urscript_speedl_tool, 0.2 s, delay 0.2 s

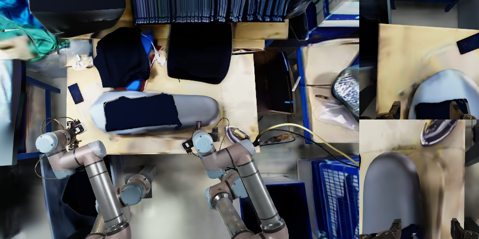R 97 1236 20, 0 99 15, 2 15 -99, 69. L -521 1233 19, 0 99 14, -2 -14 99, 70. Camera 1543, 0 100 7, 100 0 0

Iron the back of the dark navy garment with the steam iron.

speedl(in_tool([0.028, 0.002, -0.017, -0.06, -0.02, 0.00]), a=5) # right
rq_move(51) # right
speedl(in_tool([0.026, -0.001, -0.017, 0.05, 0.00, 0.00]), a=5) # left
rq_move(50) # left
